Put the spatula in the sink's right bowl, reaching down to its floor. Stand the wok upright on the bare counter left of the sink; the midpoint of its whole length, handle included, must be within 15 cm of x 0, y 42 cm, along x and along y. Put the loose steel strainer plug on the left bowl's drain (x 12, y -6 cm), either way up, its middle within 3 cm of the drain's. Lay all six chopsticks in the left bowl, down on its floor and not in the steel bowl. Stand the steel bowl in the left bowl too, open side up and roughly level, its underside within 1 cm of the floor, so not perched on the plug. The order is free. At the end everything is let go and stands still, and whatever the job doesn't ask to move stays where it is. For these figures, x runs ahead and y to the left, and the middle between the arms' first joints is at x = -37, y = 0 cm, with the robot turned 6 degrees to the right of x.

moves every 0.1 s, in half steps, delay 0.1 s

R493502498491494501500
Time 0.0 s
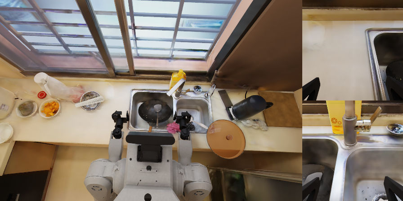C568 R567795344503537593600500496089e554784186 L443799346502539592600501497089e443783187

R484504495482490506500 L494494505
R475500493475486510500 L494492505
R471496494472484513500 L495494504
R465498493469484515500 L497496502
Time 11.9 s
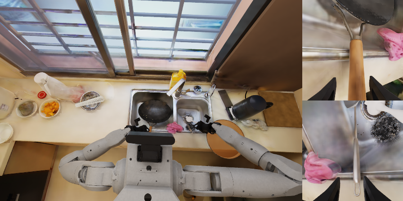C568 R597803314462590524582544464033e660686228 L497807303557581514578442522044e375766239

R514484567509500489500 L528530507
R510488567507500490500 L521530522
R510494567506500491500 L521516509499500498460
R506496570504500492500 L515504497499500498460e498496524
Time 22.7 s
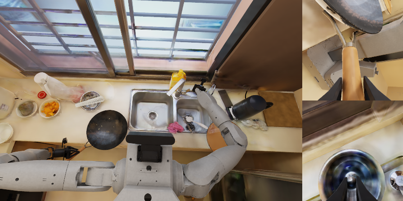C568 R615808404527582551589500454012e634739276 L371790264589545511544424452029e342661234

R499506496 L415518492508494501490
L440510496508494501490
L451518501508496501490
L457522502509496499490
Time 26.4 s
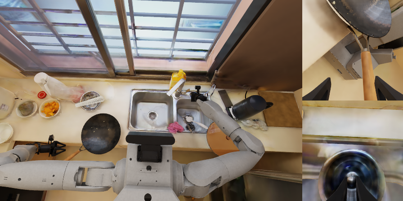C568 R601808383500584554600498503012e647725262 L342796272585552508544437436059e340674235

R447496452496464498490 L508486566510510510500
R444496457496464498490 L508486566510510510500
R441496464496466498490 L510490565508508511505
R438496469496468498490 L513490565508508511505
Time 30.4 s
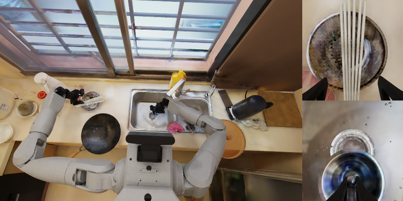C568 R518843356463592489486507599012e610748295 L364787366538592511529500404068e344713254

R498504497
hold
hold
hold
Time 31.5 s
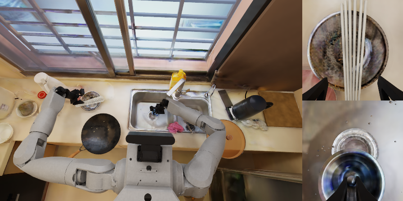C568 R517846355464593488486507599012e609749295 L364787367537592511529500404065e345714254

R473552490 L539560509
R474552492e460538492 L526560506
R475552496e459538491 L518560504
R474552492 L518560504
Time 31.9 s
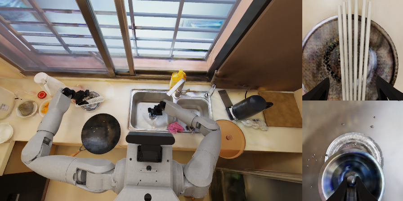C568 R513855355464593489486507599013e602754295 L369797369537592511529500404063e348722257

R475552489 L518562504
R483530497500500500514 L514540502499502498495
R493512500500500500513 L507518500499502498495
R498500501500498500510 L504502502502502499495
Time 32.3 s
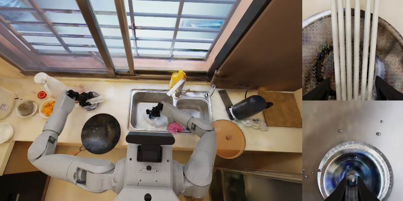C568 R509863353464592487486508599020e596759294 L372808369537592510528499404059e350727259

R502498503 L498498501502500499495
R504498505 L500498500500500500495
R504498505 L500498500500500500495
hold
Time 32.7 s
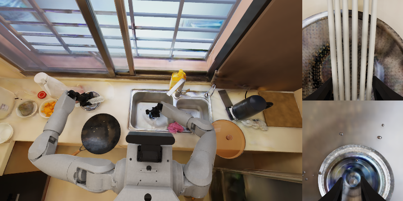C568 R508863353464592487485508599025e596759294 L372808369537592510528499404052e350728259

hold
hold
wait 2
R502470499 L500500500500500500495
R502440499 L500500500500500500495
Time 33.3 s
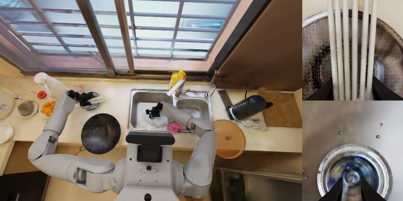C568 R509863353464592487485508599025e597759294 L372808369537592510528499404049e350728259

R503446500 L500500500500500500495
R518446504e536484491 L500500500500500500495
R532446494e547482483 L500500500500500500495
R542440479 L500500500500500500495
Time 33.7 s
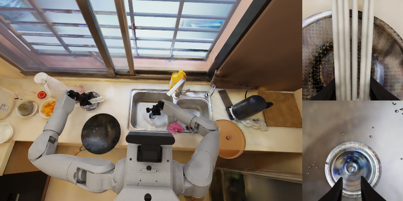C568 R509853354464593488485507599025e601756295 L372808369537592510528499404042e350728259

R538460485 L500500500500500500495
R539458489 L500500500500500500495
R541450488 L500500500500500500495
R540436483 L500500500500500500495
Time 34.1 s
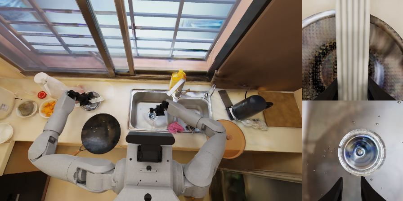C568 R518845351465593488485508599025e611751291 L372808369537592510528499404037e350728259

R537452493 L500500500500500500495
R544456493 L500500500500500500507
R545452487
R545442480
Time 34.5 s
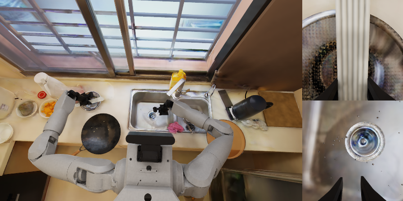C568 R525833348464593488485507599025e621745288 L372808369537592510528499404036e350728259

R537456490
R542456494502502499513
R545452487500502500513e539476469
R545442477498500501508e543472464
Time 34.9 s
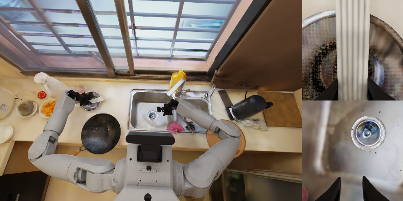C568 R533824346464593488485507599033e628739283 L372808369537592510528499404036e350728259

R539460486
R543464484499502498512
R544456483499502498512
R545444480500500500507
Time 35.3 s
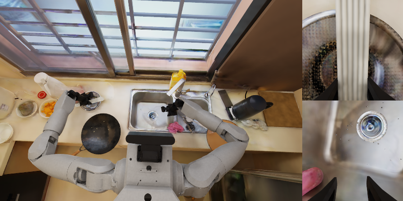C568 R541815343464592487485508599044e635734278 L372808369537592510528499404036e350728259

R539454492
R543456491502502499512 L500492500
R543452484499500498512 L500486500
R539448479498500501507 L498482501
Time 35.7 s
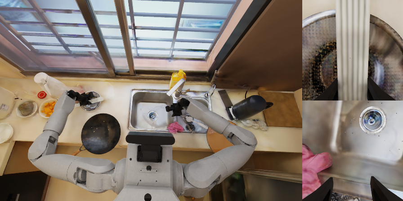C568 R549806341465593488486507599055e642727272 L372808369537592510528499404036e350728259

R536456488 L500482500
R547446490502500499512 L501468502
R556436482500500500512 L501454502
R537452486500500500507e521476465 L500462503
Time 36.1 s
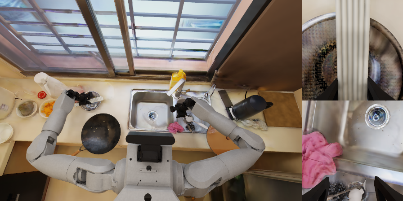C568 R557796337464593487485508599065e647721267 L372804368537592509528498404036e349726258

R520480497 L498478504
R499506496 L500496503
R488512487
R492504493
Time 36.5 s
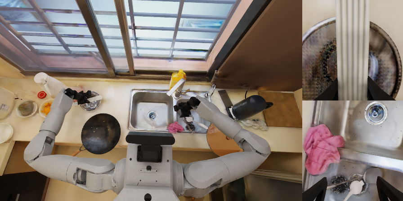C568 R562791337465593488486507599069e649718263 L371800369537592510528499404036e348724258

hold
hold
hold
hold
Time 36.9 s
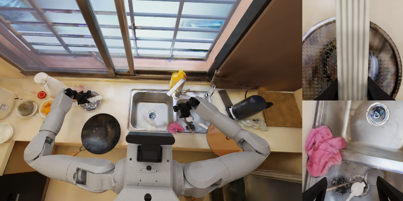C568 R561792337465593487486508599069e649718263 L371800369537592510528499404036e348724258

hold
L519498499500508500500
L536498496498516501500
L561496495500526503500
L575496497501532502500
L579496497501534502500
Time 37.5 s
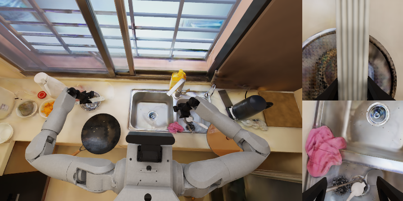C568 R561792336465593487486508599069e649718263 L378799368536593505517498402036e349725260

L578496498500532503500
L578498498500534503500
L578500498501536502500
L579502497501538502500
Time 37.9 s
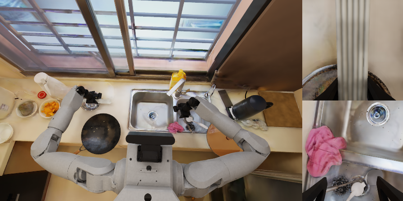C568 R561792336465593487486508599069e649718263 L392800366534594495494497400036e353729264

L577504493502538503500
L577506493505538504500
L577508493504540502500
L575512490502540503500
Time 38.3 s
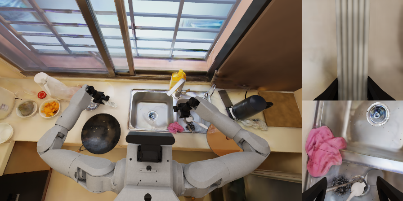C568 R561792336465593487486508599069e649718263 L404801365530595489472498404036e356733268

L576512492504540505500
L577510491505540504500
L576510492504540502500
L576510492503538500500
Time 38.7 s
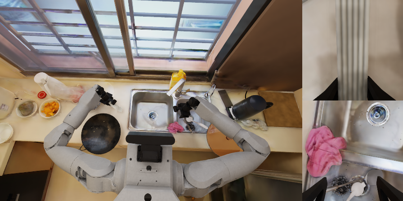C568 R561792336465593487486508599069e649718263 L418804363523596483448498415036e361738274

L576510492501536502500e527510537
L577508491501534502500e527506540
L574502496503532500500
L573496501502530499500
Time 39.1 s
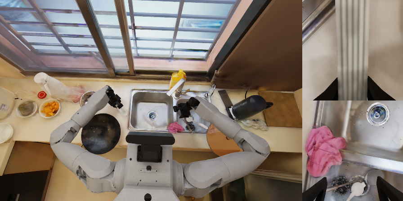C568 R561792336465593487486508599069e649718263 L434808359516596477426496432036e367742281

L573502499500532500500
L577508493499532498500e536502546
L579512489499530498500e534496547
L575504497499528498500
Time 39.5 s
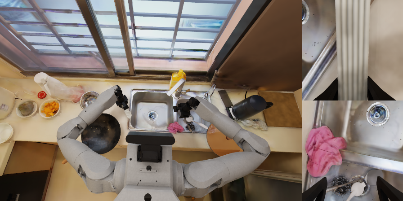C568 R561792336465593487486508599069e649718263 L448810357511596473414496450036e374744288

L572496507500526497500
L574506503499526498500
L575518495497528500500e545494551
L572530490494526499500e543488553
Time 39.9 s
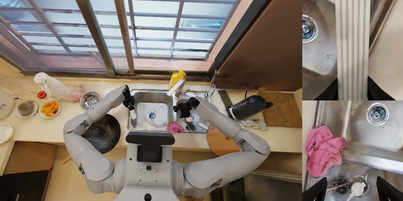C568 R561792336465593487486508599069e649718263 L461810357507595471406496466036e382746296

L568530498496524498500
L561528512500520497500
L559536506498520497500
L551554495495518496500e548500535
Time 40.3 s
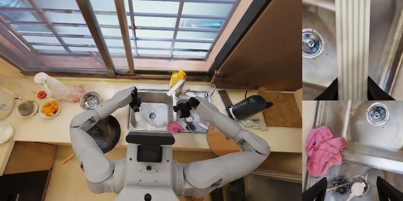C568 R561792336465593487486508599069e649718263 L473817356503595468402496481036e391746303

L544564493494514499500e544496533
L532564496497510500500
L527556510499508498500
L524562505498506497500
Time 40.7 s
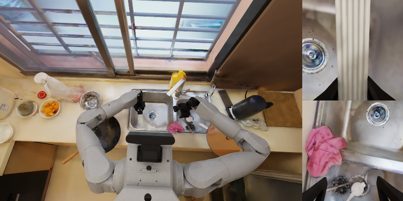C568 R561792336465593487486508599069e649718263 L480830354500593464401496490036e399748307

L521572495496506498500e541518509
L515580487494504499500e541520505
L509578491494504499500
L508570501
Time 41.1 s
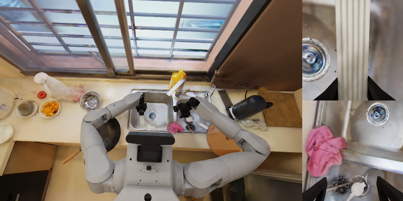C568 R561792336465593487486508599069e649718263 L483843354500593462400498493036e407751309

L509572499497502500500
L506574495
L507576492497500500500
L504548492497500500517
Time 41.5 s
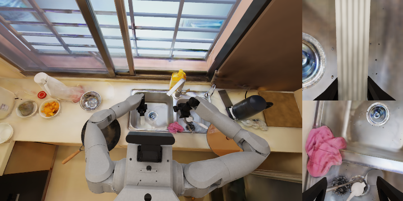C568 R561792336465593487486508599069e649718263 L484856356501593462400499493036e414756308

L501524487497502500517
L502504493499502498512
hold
hold
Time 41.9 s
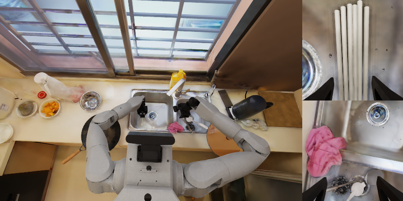C568 R561792336465593487486508599069e649718263 L485861354501592460400498493051e417759307

hold
hold
L499474498
L499448498
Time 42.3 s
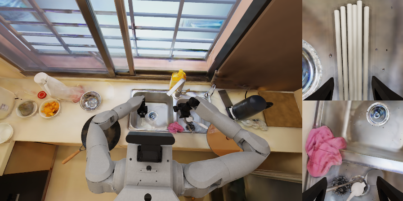C568 R561792336465593487486508599069e649718263 L485861354501592460400498494051e417759307

L500412503e453456520
L497392512e448448523
L496424518
L494472512
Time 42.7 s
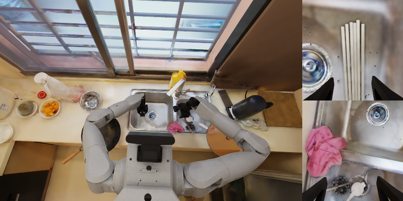C568 R561792336465593487486508599069e649718263 L485847352501591459400499495051e410753309

L492502503
L497512485
L499510488
L500504497
